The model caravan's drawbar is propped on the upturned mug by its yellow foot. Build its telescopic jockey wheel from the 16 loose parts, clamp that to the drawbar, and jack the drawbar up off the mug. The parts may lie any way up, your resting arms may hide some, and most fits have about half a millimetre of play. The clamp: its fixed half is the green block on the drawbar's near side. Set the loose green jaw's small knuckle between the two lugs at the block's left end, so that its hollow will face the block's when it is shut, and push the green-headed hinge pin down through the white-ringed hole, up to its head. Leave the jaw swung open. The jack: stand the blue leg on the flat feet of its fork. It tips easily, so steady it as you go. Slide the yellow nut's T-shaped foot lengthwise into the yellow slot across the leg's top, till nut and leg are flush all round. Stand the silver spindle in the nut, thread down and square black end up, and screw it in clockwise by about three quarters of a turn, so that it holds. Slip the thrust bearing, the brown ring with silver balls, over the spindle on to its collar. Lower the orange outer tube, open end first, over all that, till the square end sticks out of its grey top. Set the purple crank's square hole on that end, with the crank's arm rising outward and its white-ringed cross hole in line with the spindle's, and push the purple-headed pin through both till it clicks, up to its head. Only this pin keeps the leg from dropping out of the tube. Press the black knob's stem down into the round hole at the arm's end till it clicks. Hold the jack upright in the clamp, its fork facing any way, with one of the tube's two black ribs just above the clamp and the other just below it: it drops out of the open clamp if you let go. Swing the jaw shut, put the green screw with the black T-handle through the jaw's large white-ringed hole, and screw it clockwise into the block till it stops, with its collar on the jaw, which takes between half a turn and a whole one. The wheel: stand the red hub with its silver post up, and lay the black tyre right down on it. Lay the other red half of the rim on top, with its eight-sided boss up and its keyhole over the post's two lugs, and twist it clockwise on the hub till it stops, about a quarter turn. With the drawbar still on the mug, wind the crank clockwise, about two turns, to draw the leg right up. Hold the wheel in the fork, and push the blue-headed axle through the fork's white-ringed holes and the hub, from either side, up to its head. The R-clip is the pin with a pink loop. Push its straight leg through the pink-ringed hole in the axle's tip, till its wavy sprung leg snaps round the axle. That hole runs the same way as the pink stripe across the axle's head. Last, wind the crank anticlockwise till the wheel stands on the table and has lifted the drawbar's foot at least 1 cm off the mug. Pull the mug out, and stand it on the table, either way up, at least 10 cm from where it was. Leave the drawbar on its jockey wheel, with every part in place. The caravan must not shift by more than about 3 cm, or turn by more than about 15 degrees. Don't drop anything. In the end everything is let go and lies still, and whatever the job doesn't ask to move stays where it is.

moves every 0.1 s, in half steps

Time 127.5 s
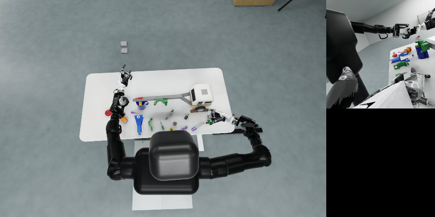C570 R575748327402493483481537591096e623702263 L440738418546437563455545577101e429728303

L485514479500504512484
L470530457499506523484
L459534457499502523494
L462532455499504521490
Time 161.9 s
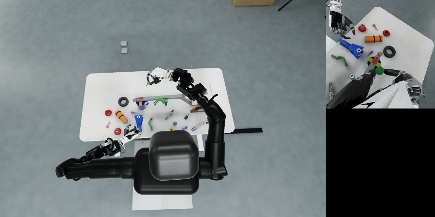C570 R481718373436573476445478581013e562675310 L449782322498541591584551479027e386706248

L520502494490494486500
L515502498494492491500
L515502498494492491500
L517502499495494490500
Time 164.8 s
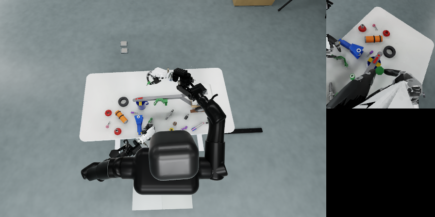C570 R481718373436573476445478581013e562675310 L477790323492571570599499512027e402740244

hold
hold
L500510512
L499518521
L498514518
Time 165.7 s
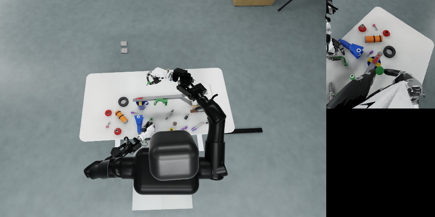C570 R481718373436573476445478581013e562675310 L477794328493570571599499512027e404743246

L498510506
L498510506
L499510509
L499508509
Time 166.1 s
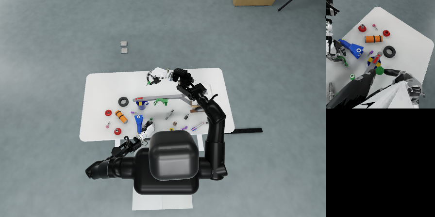C570 R481718373436573476445478581013e562675310 L476796329492571570599499512027e406744246

L500502504500500500485
L501500503500500500485e507506493
L502498501500500500494e506506490
hold
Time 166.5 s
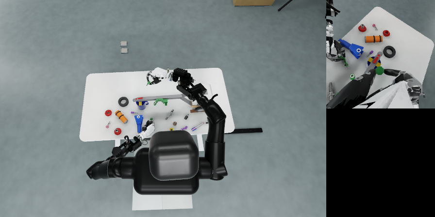C570 R481718373436573476445478581013e562675310 L477796330492571570599499512011e407745245

hold
hold
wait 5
L500500500500500500492
L500500500500500500492
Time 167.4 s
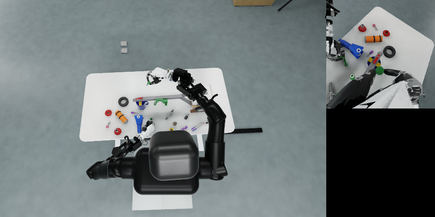C570 R481718373436573476445478581013e562675310 L477796330492571570599499512006e407745245

hold
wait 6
L500484500
L500466500
L499458502
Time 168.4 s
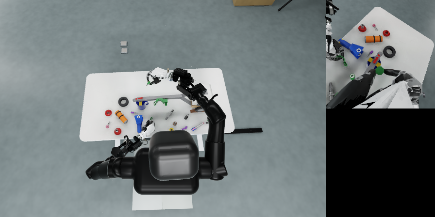C570 R481718373436573476445478581013e562675310 L477792330493571570599499512006e406745245

L498460503
L506454513
L513448525e514514511
L522434536e524524525
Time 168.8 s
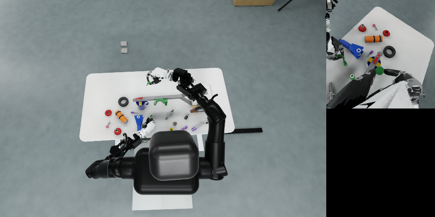C570 R481718373436573476445478581013e562675310 L478783333492572569599500512006e406745248

L531426541
L534416548
L534412548
L523440531
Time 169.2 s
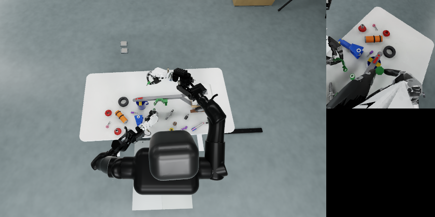C570 R481718373436573476445478581013e562675310 L484768341492571569599500512006e411748259

L511474512
hold
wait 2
L500500507
L499498516501500498498
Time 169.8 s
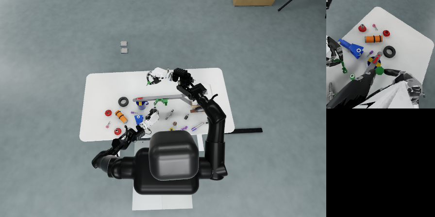C570 R481718373436573476445478581013e562675310 L484767342492571570599499512006e411748261

L499498521
L498498522504498498498
L498496518
L498496511
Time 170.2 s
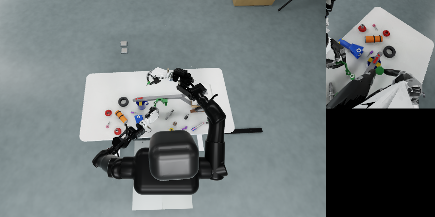C570 R481718373436573476445478581013e562675310 L484767346493570571599498513006e412749262

L500498507
L500504507
L498500506
L498496506
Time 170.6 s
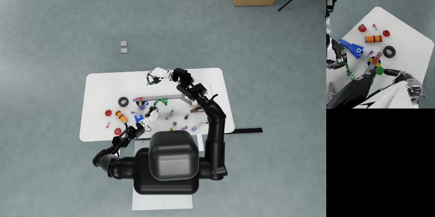C570 R481718373436573476445478581013e562675310 L484767347493570571599498513006e412749263

L498498506
L500502507
L499500509
L499498509
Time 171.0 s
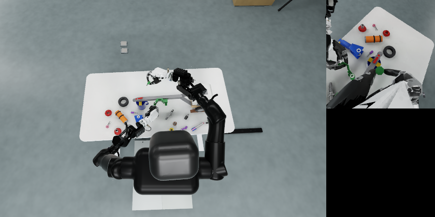C570 R481718373436573476445478581013e562675310 L484767348493570571599498513006e412749264

L499498509
L498498511
L498498511
L499498509
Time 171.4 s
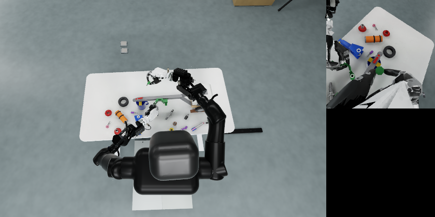C570 R481718373436573476445478581013e562675310 L483767349493570571599498513006e412748265

L501498506
L501498503
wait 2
R507526485496500491491
R513552473491500480491
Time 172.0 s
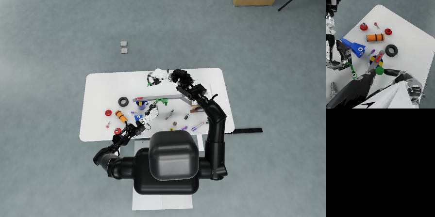C570 R482722371439575475445482581013e563675310 L484767350493570571599498513006e413748265

R516560467491500477491
R515556469492500479491
R514558466492500479491
R513552468493500481491
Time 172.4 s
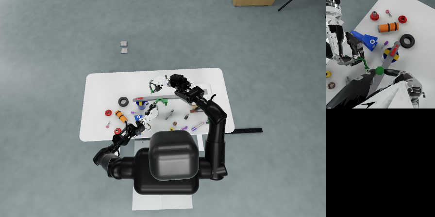C570 R485734365451582471444496582013e562674310 L484767350493570571599498513006e413748265

R507534478494500487491
R506526483495500490491
R506528483496500491491e503506502
R507528481496500491491e505508503
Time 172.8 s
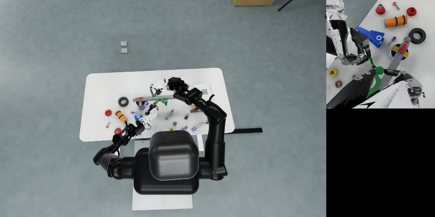C570 R486739362457584468443502582013e562674310 L484767350493570571599498513006e413748265

R509526487495500492491
R506518490497500493491
R504516490
R503514492499500494491
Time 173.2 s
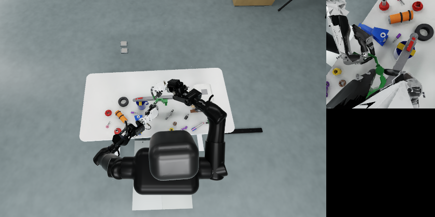C570 R488743360460586467444506582013e562675310 L484767350493570571599498513006e413748265

R503512495
R502510494498500496491
R503510492498500496491
R502510494
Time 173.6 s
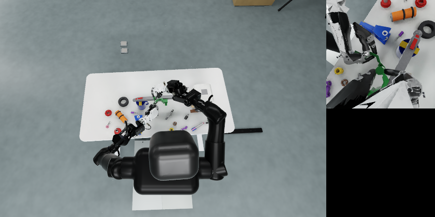C570 R489745358463586466444509583013e562675310 L484767350493570571599498513006e413748265

R500506496
hold
hold
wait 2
R500504500
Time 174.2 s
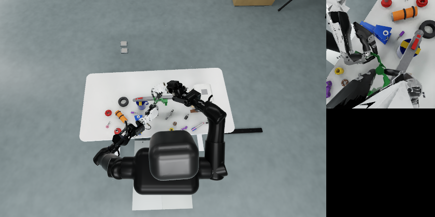C570 R489745358463586466444509583013e562675310 L484767350493570571599498513006e413748265

R500510500
R500512500
R498514499
R497510498
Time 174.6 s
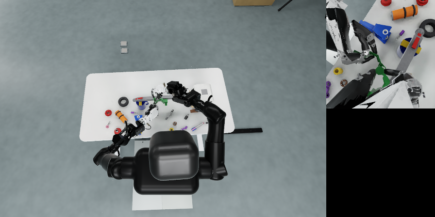C570 R489747358463586466445509583013e562676310 L484767350493570571599498513006e413748265

R497508498
R498506499
R499506497
R501504498
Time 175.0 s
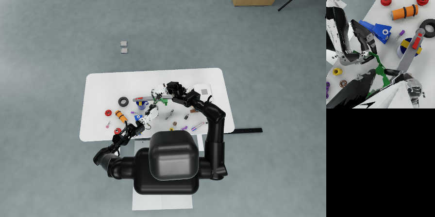C570 R488748358463586466444509583013e562676310 L484767350493570571599498513006e413748265

R504504500
R503504502e507512504
R500504504e507514504
R501508503
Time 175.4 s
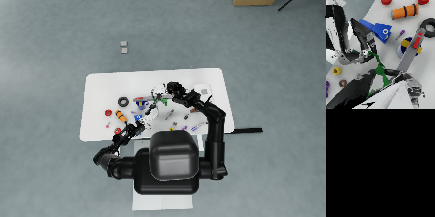C570 R489749358463586466444509583013e563678311 L484767350493570571599498513006e413748265

R499506502
R497504498
R498504496
R499504497
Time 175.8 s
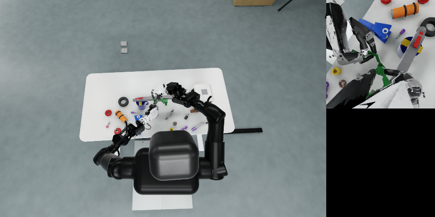C570 R489750358463587466445509583013e563678311 L484767350493570571599498513006e413748265

R500504500
hold
hold
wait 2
R500506500
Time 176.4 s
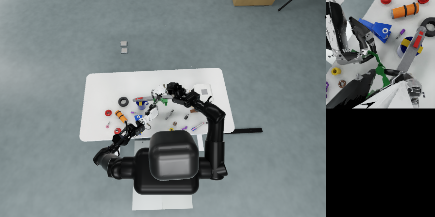C570 R489750358463586466444509583013e563679311 L484767350493570571599498513006e413748265

R500512500
R500514500
R500518500
R501524498
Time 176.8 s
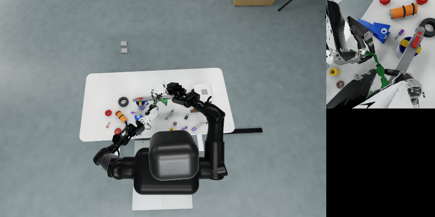C570 R488751359462586466444507583013e563680312 L484767350493570571599498513006e413748265

R503528495
R506528494
R507530493499498494491
R507536493499498494491
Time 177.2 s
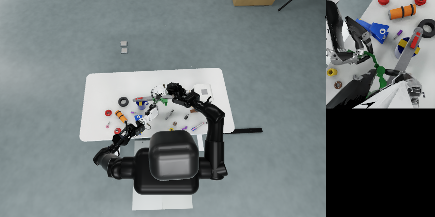C570 R488751359461586467444506583013e563680312 L484767350493570571599498513006e413748265

R508538491499498494491e503524507
R508542491497498493491e501528506
R510544492494500494491
R508548491494500494491
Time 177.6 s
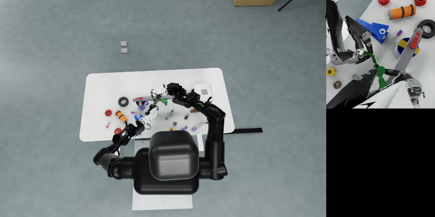C570 R487752359460586468444505582013e564682312 L484767350493570571599498513006e413748265

R508550491495500492491
R508550491495500492491
R508550491495500492491
R508550491495500492491
R508550491497500493491
R508550491497500493491
R508550491495500492491
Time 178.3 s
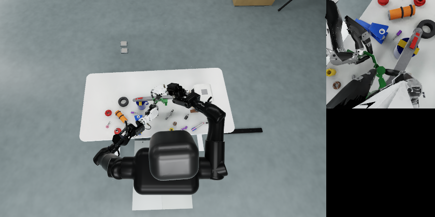C570 R487752359460586468444505583013e564682312 L484767350493570571599498513006e413748265

R508550491495498492491
R508550491495498492491
R508550491495500492491
R508550491495500492491
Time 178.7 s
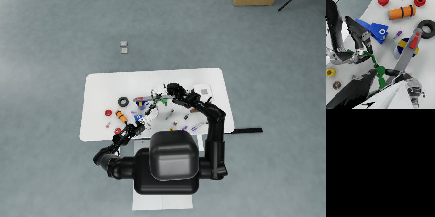C570 R487752359460586468444505583013e564682312 L484767350493570571599498513006e413748265

R508550491495500492491
R508550491495498492491
R508550491495498492491
R500500500500500500491
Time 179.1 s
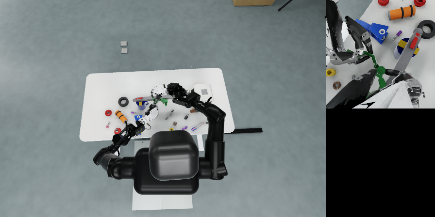C570 R487752359460586467444505583013e564682312 L484767350493570571599497513006e413748265

hold
R501494498
R501494498
R501496498
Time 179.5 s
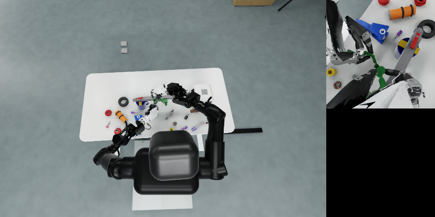C570 R488751359460586467444505583013e564681312 L484766350493570571599497513006e413748265

hold
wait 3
R503496495498500496491
R508494491495500492491
R506498494
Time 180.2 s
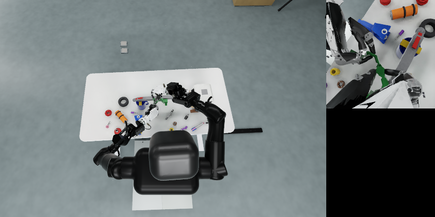C570 R488750358462586466444508583013e564680312 L484766350493570571599497513006e413748265

R504504498
R503508499 L499502502
R501508498 L501502503
R503508499 L499500502
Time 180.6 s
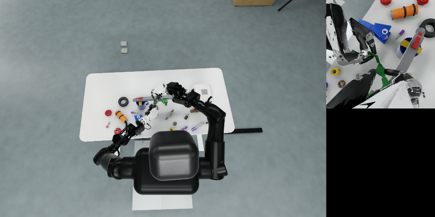C570 R488750358463586466444508582013e564680312 L483767350493570571599498513006e413748265

R503510499
R503510499 L498500499
R503510499 L499500494
R503510499 L500500496
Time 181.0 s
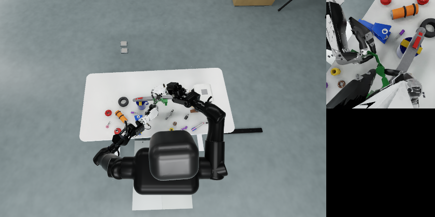C570 R488750358463586466444508583013e564680312 L483767350493570571599497513006e412748265

R503508499 L504500498
R503508499 L504500500
R503508499e505512503 L506500502
R503508499e507512504 L504500505
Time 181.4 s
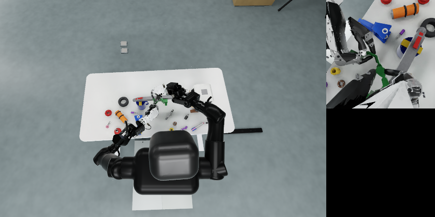C570 R488751358463587466444508582013e564681312 L484767350493570571599497513006e413749265

R504510498 L501500506
R503508499 L498498503
R503508499 L496500500
R503508499 L497500498
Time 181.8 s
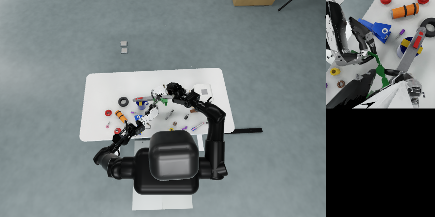C570 R488751358463586466444508582013e564682312 L483767351493570571599498513006e413748266

R503508499 L496500495
R503506499 L500500496
R503508499 L502500497
R503506499 L503500499
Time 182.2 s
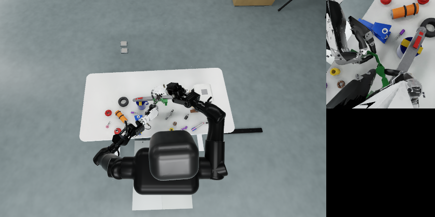C570 R488751358463586466444508582013e564682312 L483767350493570571599498513006e412748265

R503506499
R503506499
R503506499
R503506499
R503506499
R503506499
R503506499
R503506499
R503506499
R503506499
R503506499
R503506499
R503506499
R503506499
R503498499
R503492499
R503492499 L502500504
R501494498 L506500506
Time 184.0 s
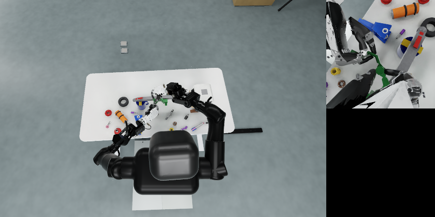C570 R488751358463586466444509582013e564682312 L484767350493570571599497513006e413748265

R501498498 L502498504
hold
R500502500
R500502500 L499500502
R500504500 L497500501
R500506500
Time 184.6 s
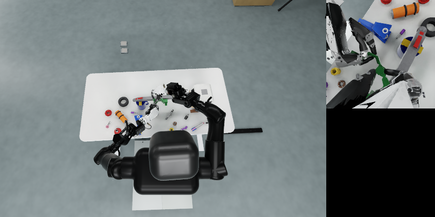C570 R488751358463586466444509582013e564682312 L484767351493570571599497513006e413749266

R500506500 L498500499
R500506500 L499500497
R500506500 L501500498
R500506500 L502500501
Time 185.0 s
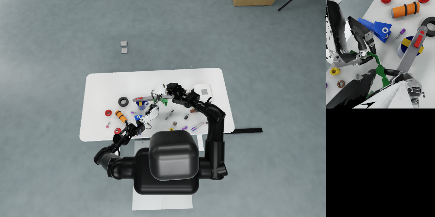C570 R488752358463586466444509582013e564683312 L484767351493570571599497513006e413749266

R500506500 L499498502
R500508500e506512502
R501506498e506512502
R503506499
hold
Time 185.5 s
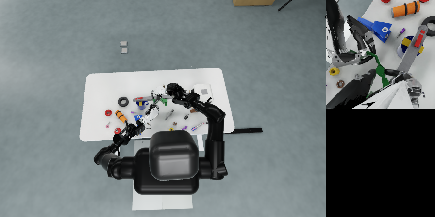C570 R488753358463586466444509582013e565684313 L484767351493570571599498513006e413749266

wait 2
R501504498
R501506498
R500506500
R498506499
R499506497
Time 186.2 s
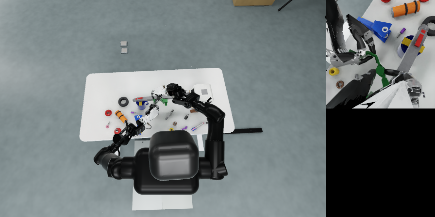C570 R488754358463586466444509582013e565685313 L484767351493570571599498513006e413749266

R501506498
R501506498
R503506499
R502506501
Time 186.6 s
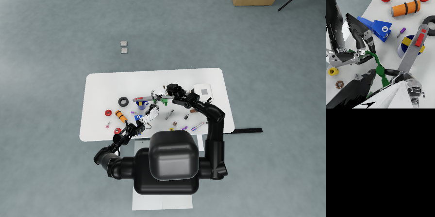C570 R488754358463586466444509582013e565685313 L484767351493570571599498513006e413749266

R502506501
R500506500
R497506501
R500506500
